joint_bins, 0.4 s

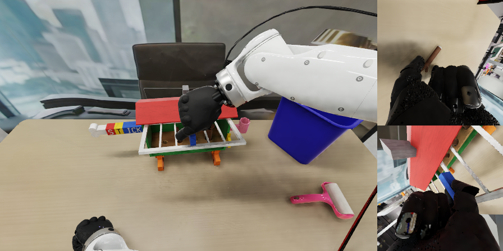R joints -1 -55 -5 -79 -83 -48 -36, 479 -10 259, 19 0 -98, 6 -100 1, 10, tips -14 -141 199, -12 -155 192, -21 -125 110, -6 -125 109, 8 -117 98. L joints 113 -79 -67 -114 134 26 -71, 263 257 14, -19 18 -97, 69 72 0, 33, tips -18 122 206, -6 164 200, -19 123 108, -9 124 94, 8 116 92. Camera 166 -8 612, 69 1 -72, 1 -100 0

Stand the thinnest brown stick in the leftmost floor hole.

128 128 128 128 128 128 128 0 128 128 128 128 128 128 128 128 128 128 128 128 128 128 128 130 124 125 131 129 127 134 98 128 128 128 128 128 128 128 128 128 128 128 128 128 128 128
